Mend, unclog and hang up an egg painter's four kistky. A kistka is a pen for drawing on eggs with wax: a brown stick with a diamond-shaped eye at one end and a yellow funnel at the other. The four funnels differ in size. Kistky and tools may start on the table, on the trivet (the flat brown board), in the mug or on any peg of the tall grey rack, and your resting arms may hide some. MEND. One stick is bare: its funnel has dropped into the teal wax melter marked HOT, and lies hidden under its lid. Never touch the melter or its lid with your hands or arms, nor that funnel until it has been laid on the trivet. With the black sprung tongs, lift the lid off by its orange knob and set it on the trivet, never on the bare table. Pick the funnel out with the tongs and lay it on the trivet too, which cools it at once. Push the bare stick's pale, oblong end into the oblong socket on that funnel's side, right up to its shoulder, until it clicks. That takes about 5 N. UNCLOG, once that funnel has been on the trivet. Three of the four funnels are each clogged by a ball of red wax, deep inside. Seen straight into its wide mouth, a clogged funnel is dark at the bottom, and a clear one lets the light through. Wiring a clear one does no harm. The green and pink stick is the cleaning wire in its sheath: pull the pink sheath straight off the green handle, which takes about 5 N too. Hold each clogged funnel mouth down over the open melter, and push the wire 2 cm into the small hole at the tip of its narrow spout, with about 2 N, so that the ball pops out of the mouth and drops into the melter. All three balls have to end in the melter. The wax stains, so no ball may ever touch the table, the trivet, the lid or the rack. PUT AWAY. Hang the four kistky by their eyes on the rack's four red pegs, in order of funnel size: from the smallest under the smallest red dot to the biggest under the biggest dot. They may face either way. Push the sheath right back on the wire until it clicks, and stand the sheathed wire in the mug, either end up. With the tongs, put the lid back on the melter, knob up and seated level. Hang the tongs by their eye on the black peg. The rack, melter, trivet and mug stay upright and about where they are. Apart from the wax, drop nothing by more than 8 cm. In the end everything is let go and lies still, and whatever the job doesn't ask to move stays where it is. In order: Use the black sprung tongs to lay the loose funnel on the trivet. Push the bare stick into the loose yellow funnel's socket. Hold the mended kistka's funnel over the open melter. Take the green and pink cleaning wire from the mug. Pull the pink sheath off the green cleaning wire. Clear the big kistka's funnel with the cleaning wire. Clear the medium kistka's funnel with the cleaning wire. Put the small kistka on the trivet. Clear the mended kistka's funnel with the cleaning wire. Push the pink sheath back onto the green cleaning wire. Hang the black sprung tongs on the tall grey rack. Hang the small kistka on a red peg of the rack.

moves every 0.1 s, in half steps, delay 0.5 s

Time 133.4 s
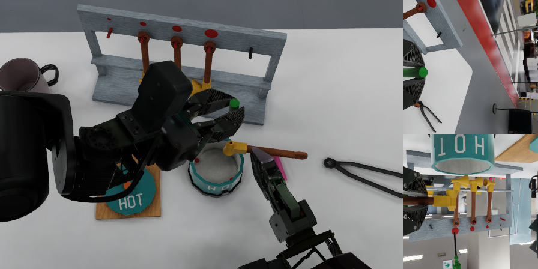C566 R530686328458499591502400500013e613632241 L518648330570545555561500421015e397622260

R496494504 L500506500e504510498
R498494504
R498494504
R498494504
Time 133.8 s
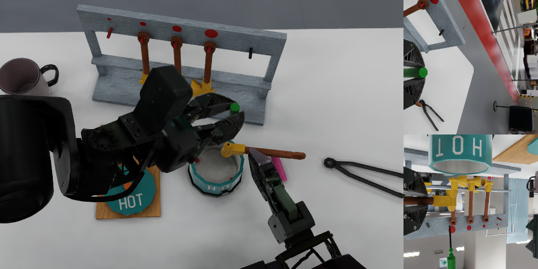C566 R529686328457498590500400498013e613632241 L519651330572545553559500419015e398623259

R498494504
R500496502
hold
hold
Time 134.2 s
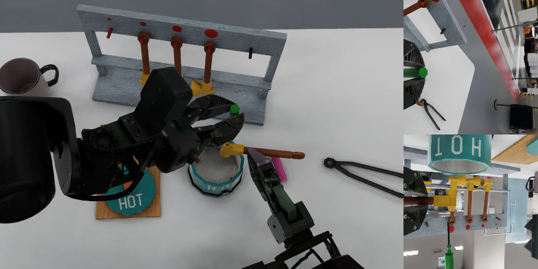C566 R528685328457498590500400497013e612632242 L519651330572546552559500419015e398623259

hold
L500504500498500502490
L500508500
L498510502497500506490
L498512502497500508490
L500506502
L500510500
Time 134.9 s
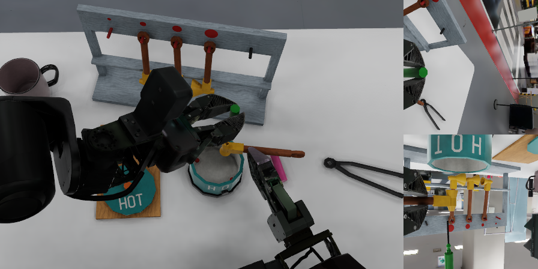C566 R528685328457497590500400497013e612632242 L519652330572546552559500419015e398623259

L498514500498498502490
L498514498
L500514498
L500518498
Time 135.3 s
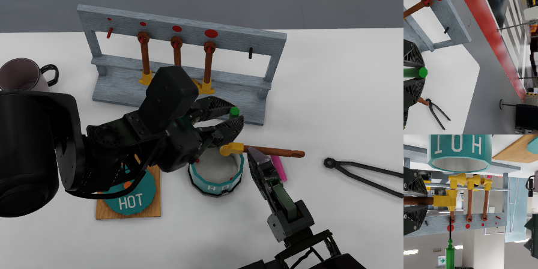C566 R528685328457497590500400497013e612632242 L519654330570550551559500419015e399623260

L500516500
L500516498
L498520498
L498520498
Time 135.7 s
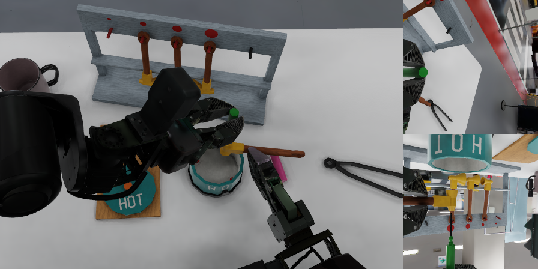C566 R528685328457497590500400497013e612632242 L519655330569551551559501419015e400624260

R496498500 L496524498
L498518500
L500516498
L500516498
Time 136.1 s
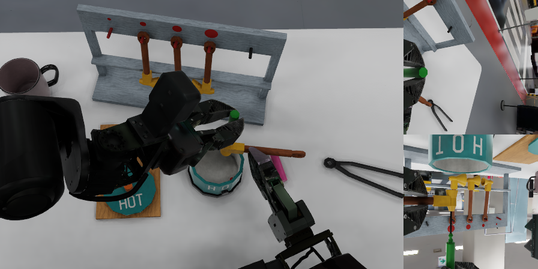C566 R529685328457498590499400497013e613632242 L519657330570550552559501419015e400624260

L500516498
L500512498
L500506498
hold
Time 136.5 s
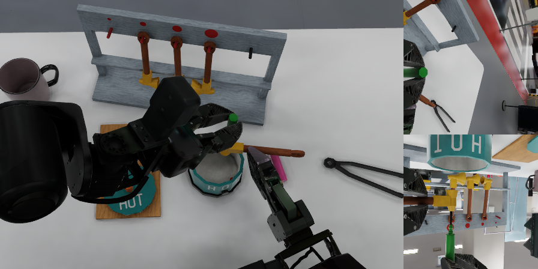C566 R528685328457497590500400497013e612632242 L519660330569551551559501419014e400625259

hold
L500496500
L498490500
L500478500
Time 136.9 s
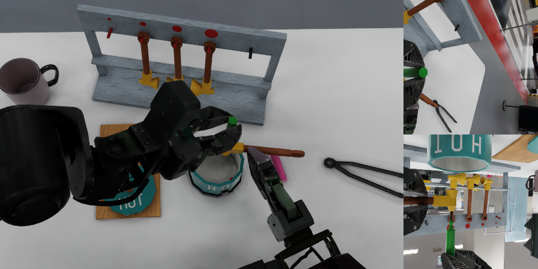C566 R528685328457497590500400497013e612632242 L519662330569551551559500419014e400626259

L500466500
L502460500
L502460502
L502464502
L500468502
R487498495492498501490 L500462502499500506490
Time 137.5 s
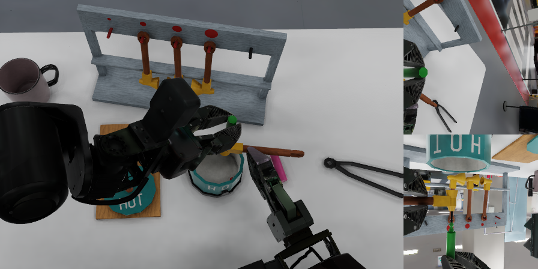C566 R528685328457497590500400497013e612632242 L519659330569551551559500420015e400625260

R473498491486498501490 L500456502493500511490
R454492486478496502490 L501430508491500515490
R444496481470494501490 L497420510488500521490
R452490485478496502490 L501424514492500517490
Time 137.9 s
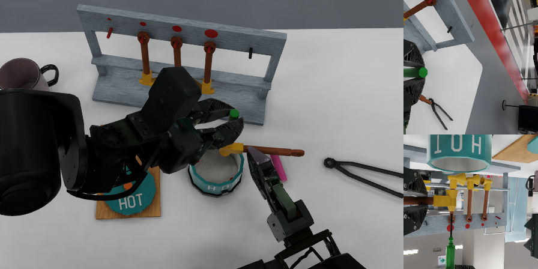C566 R528685328457498590500400498013e612632242 L519653329569553550559500419015e401621263

R450490483474496503490 L502428516494500517490e547438552
R436496478466494503490 L497434508490498519490e549424549
R421482478464492505490 L503446510495500511490
R426486479464494503490 L497478510
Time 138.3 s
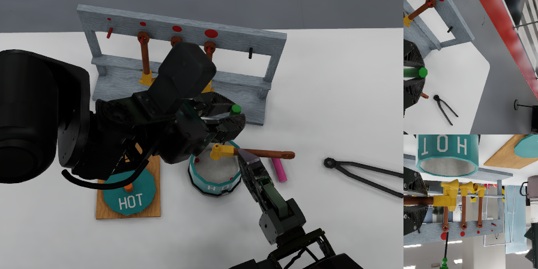C566 R520686326455512588499401513013e612631243 L519645328563564544559499419015e406614270

R425486477464494503490e470516525 L496500500
R425490473464496503490e462522526
R431498469464498503490
R430504463464498503490
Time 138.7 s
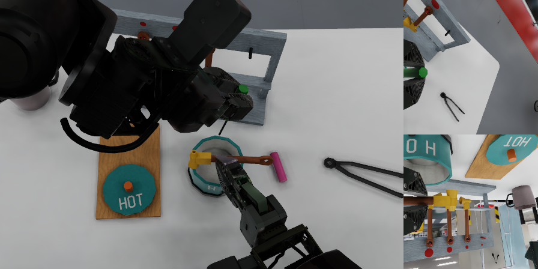C566 R508686322452535581499408539013e610631248 L519632329555573541559500419014e414603279

R432504462464500503490
R432506460464500503490
R456500478480498504490 Le492488499
R458502480478500502490 Le492488499
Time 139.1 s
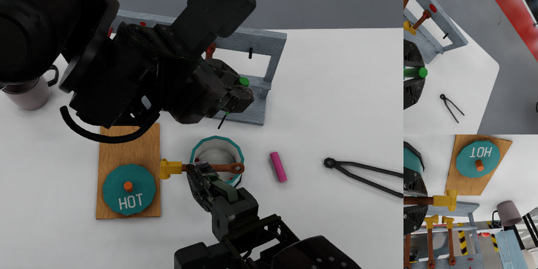C566 R495687315450555567498422563013e602634254 L519632329555573540559500419014e415601280

R451516469468500499490
R456500478480498502490
R460506482480500502490
R451518471470500499490
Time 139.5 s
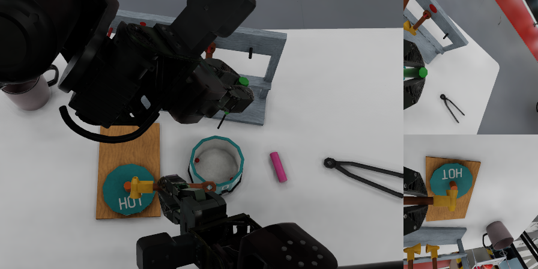C566 R485689309449566555499436577013e592638259 L519633329555573540559500419014e414601280

R456510478478500502490
R456512484480498502490
R449526475470498501490
R454518478476498500490
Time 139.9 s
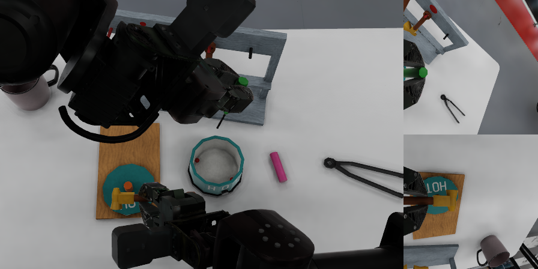C566 R478692304450576542499451587013e584641262 L518632329555573541559501419014e414600280

R454518482478498500490
R447526475472496501490
R454520482478498500490
R454522484478498500490
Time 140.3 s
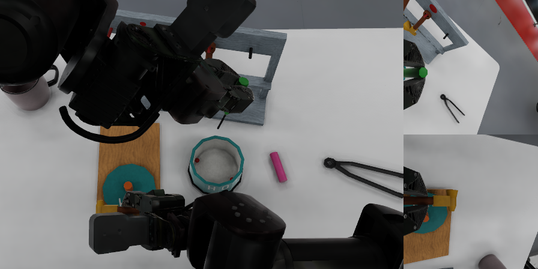C566 R467696297449583524497471596013e573643264 L518632329555573540559500419014e414599280

R445526473470496501490
R456522480476498500490
R460526486482500500490
R458536480478498500490
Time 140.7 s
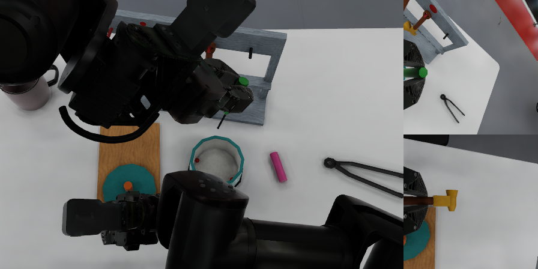C566 R458701293449586508495488599013e563643266 L518632329555573540559500419014e414599280

R470544485484498500490
R490548497
R500536498
R502522496
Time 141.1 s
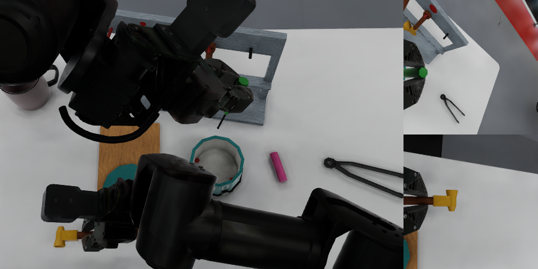C566 R450706289449586494494503600013e556643267 L518632329555573540559500419014e414599280

R498508498500500500520
R500504498500500500520
R498502496500500502517e505496506
R498502498500500502507
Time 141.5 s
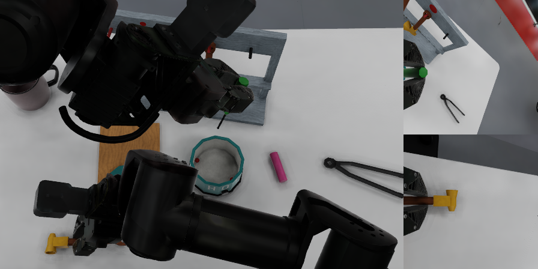C566 R447714288449585488493510599013e551643266 L518632329555573540559500419014e414599280

R502500502
hold
hold
hold
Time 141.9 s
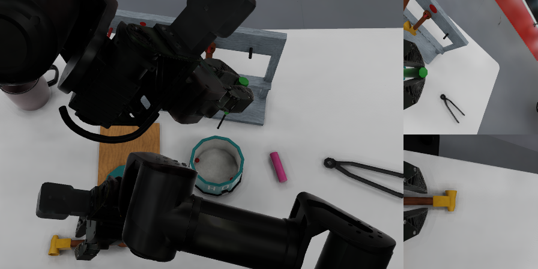C566 R446714287449585487493511599030e551643266 L518632329555573540559500419014e414599280

R504492500
R508484501
R513472505
R513468507
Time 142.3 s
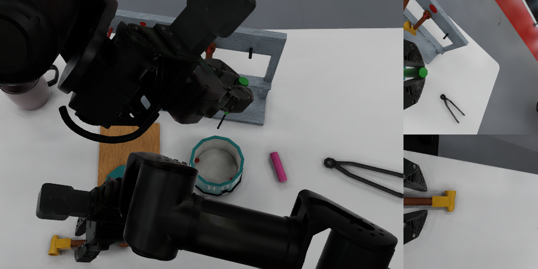C566 R446714287449585488493510599031e552643267 L518632329555573540559500419014e414599280

R511468507
R511476505
R508480503
R506484503
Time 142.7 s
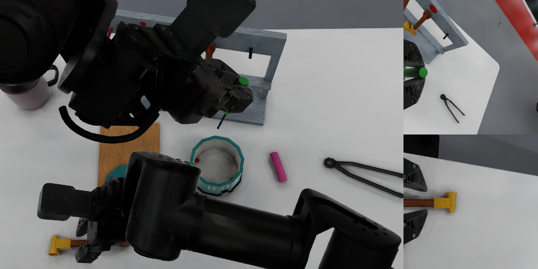C566 R448712287449585487493511599031e553643267 L518632329555573540559500419014e414599280

R504484504e508484515 Le494492499
R506484503e508484517 Le494492499
R509484507
R506488503
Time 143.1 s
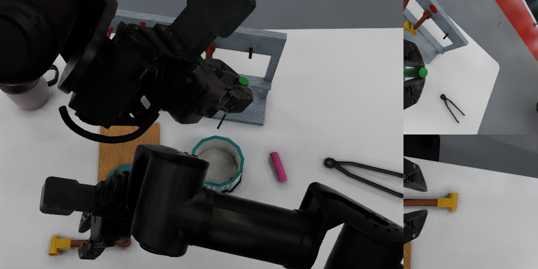C566 R450707288449585488493510599031e555641269 L518632329555573540559500419014e413599280

R502494502
hold
hold
hold
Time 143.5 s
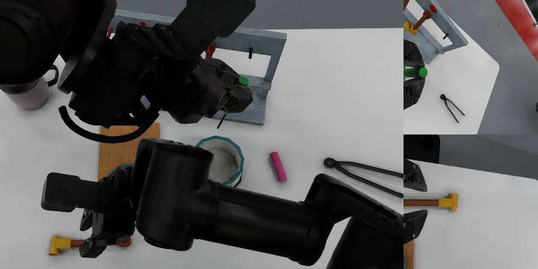C566 R451704288449585487493510599031e557639271 L518632329555573540559501419014e413598280

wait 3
R506494516504506502500
R511490529506514503500
R519486546509524507500
R524484558511532511500
R517490534507520507500
R517490532507520507500
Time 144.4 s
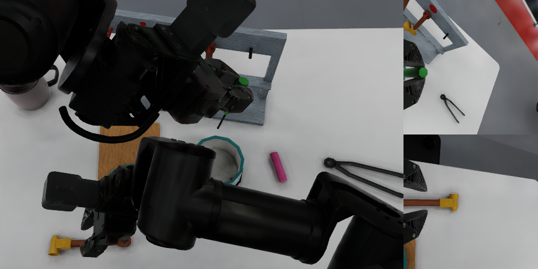C566 R452703290448585489494509599031e558640270 L518632329555573540559500419014e413598280

R521482552511528511500
R518490536507522507500e521512484
R517492534507522507506e519510484
R521482554511528509506
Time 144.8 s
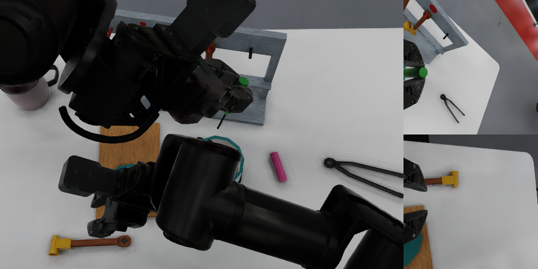C566 R456700299443582504511502599031e562644266 L518632329555573540559500419014e413598280

R518490536507520507505
R517492534505520508500
R523490552509530509500
R530490563509536509500
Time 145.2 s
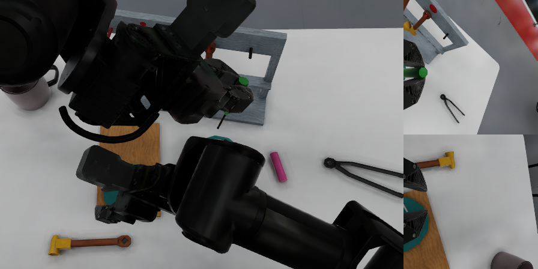C566 R460697310441577523530495595033e566648260 L518632329555573540559500419014e413598280

R526492558507536509500e491520467
R528492562507538509500e487516471
R530494561507536509500
R530496559507536509500
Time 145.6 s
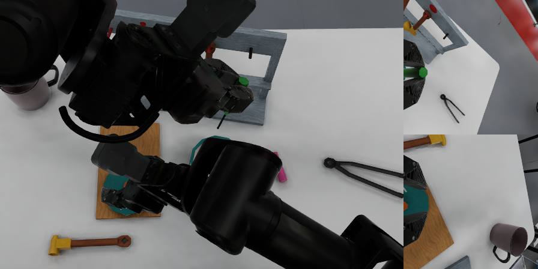C566 R465695321443572539548491587036e566651255 L518632329555573540559500419014e413598280

R530498561507538509500
R528498558507538509500
R529498553507536509500e477506486
R529498547509536509500e485504489
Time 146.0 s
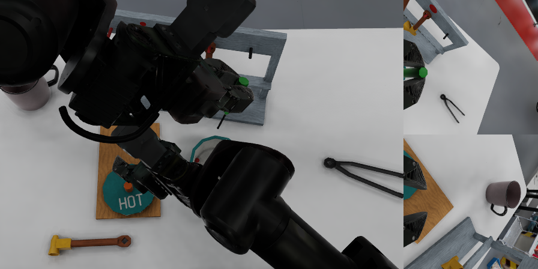C566 R471692334451566558570489571036e563655248 L518632329555573540559500419014e413598280

R531498545511534507500
R526500536513534507500
R525500534513534507500
R525502528513534509500e487502493
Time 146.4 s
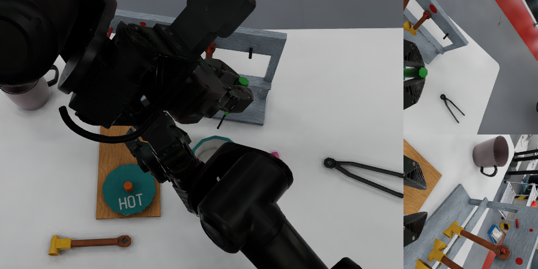C566 R477690345463559572585490552036e558657244 L518632329555573540559500419014e413598280

R525500530513532509500e492498505
R514504517508518503500
R510500515506516501500
R512496519508518503500e494494517
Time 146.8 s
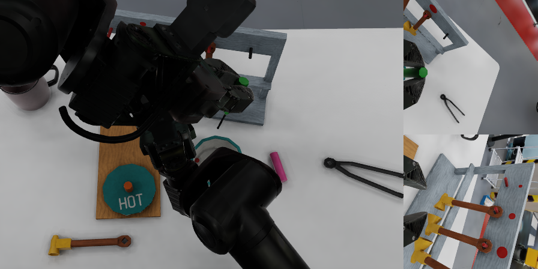C566 R484688356483549586597491524036e554658241 L518632329555573540559500419014e413598280

R510500517508516503500e498492520
R507500513506512501500
R507500511504510502500
R505498512504510502500
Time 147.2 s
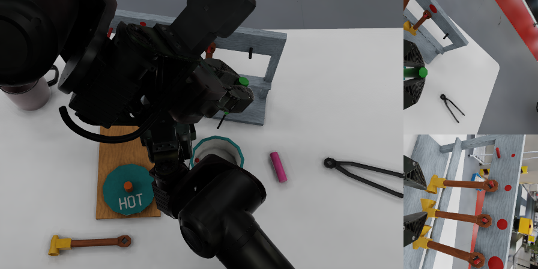C566 R489688360495543590599493509036e552658241 L518632329555573540559500419014e413598280

R505498512506510501500e502490524
R503498510506510501500e502490524
R505500510504508502500
R501500506
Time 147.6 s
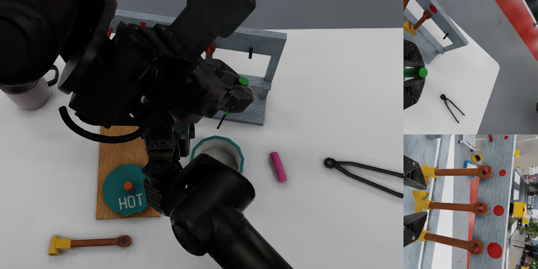C566 R492687363505538592600495497036e551657244 L518632329555573540559500419014e413598280

hold
hold
hold
hold
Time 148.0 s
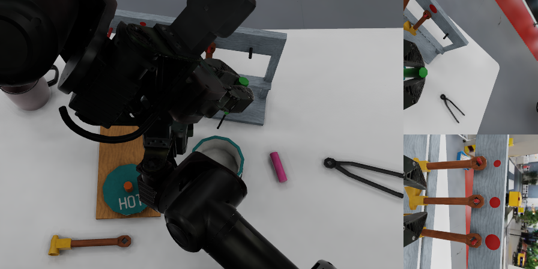C566 R493687365510535593600497491036e551656247 L518632329555573540559500419014e413598280

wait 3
R501506514
R503514528498502498500
R504516538e501474548
R502512542
R505510536
R503512526e499478532
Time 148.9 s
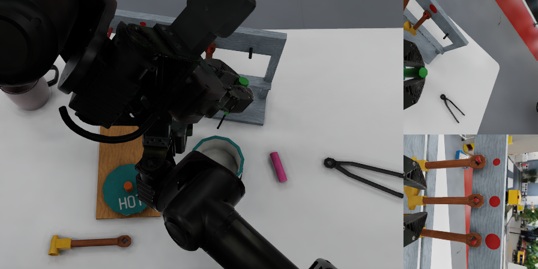C566 R493687366510535593599497490036e550654249 L518632329555573540559500419014e413598280

R497506514498500500464e500486522
R503500508500500498464
R502502500500500498473
R500502500500500500489
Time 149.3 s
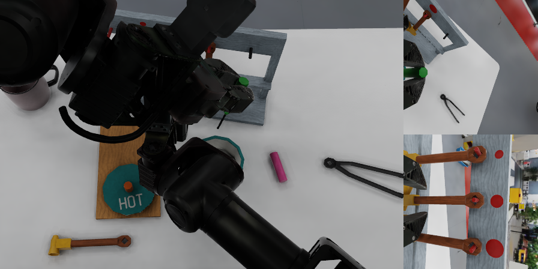C566 R494691374511536593599497489036e549651256 L518632329555573540559500419014e413598280

R500502500500500500489
R500502498500500500489
R499498488
R498494478
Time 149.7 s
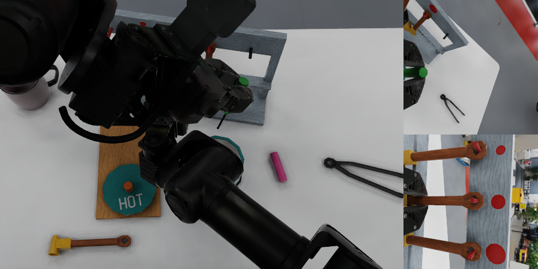C566 R494691376512536592599497489012e549649258 L518632329555573540559500419014e413598280

R495494466
R494496458500498498490e530504497
R494494456507488487490e546502502
R496484462514480477490
R500482462517478472490
R498484460517478472490
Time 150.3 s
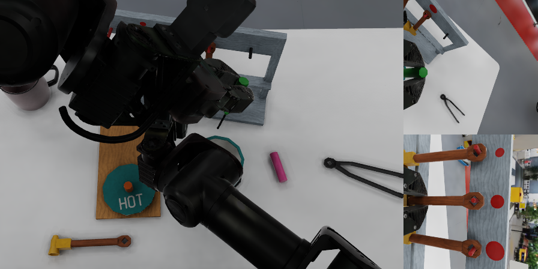C566 R493690371512537592599496488012e553650257 L518632329555573540559500419014e413598280

R500488458517476472490
R500486458517476472490
R500486460517476472490
R498484460517476472490
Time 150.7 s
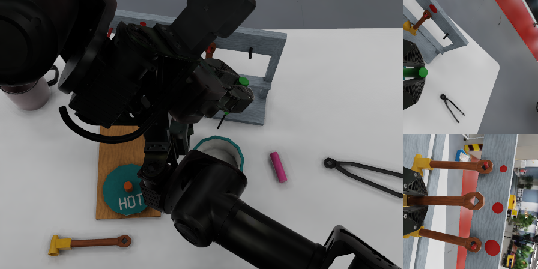C566 R493687363505526596598481500012e562650256 L518632329555573540559500419014e413598280

R500488460517476472490
R502490460517478472490
R506494461517478472490
R506494461517476472490
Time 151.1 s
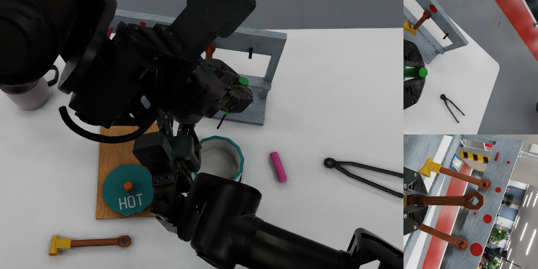C566 R493685356495516599593464510012e571650256 L518632329555573540559500419014e413598280

R510496461517476472490
R510496461517476472490
R510498461517476472490
R510498461517476472490
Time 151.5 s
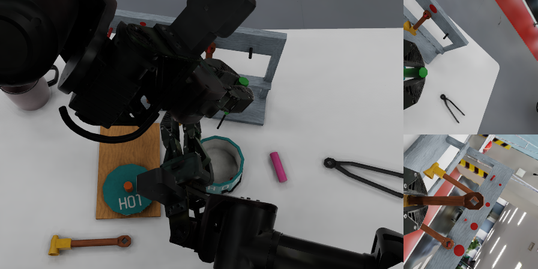C566 R494682347480504598579442519012e582646256 L518632329555573540559500419014e413598280

R510500461517476472490 L500510500504496496490
R512500463518476474490 L498520498505492493490
R514502462518478474490 L493544493509488489490
R518504462519478472490 L491556491512484483490
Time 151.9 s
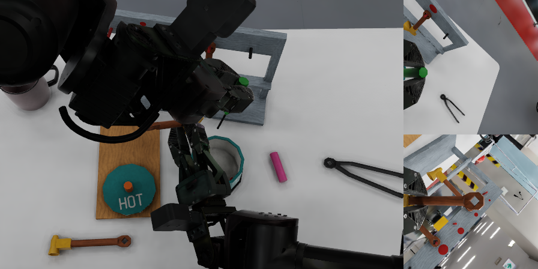C566 R496681340464497593563425522012e591641257 L518632329555573540559500419014e412599280

R518506462519476472490 L488570481512484481490
R523510464518478474490e539472488 L490570479512484481490
R514506479511486485490e525486488 L496546480505490489490
R514508477510486483490 L498542480503492492490
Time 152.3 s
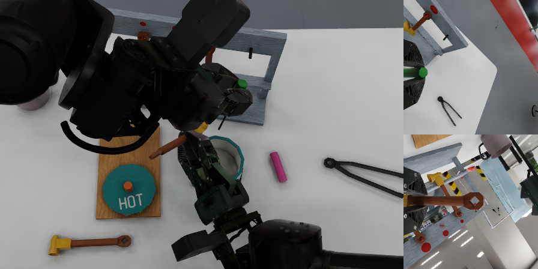C566 R498681332448494585543412520012e599635257 L518637330556566549565502424014e408607274

R515508468514482479490 L495534494509490489490
R516508478509488485490 L497538486503494492490
R512504483509490487490 L501520488
R510502479511486485490 L502506496
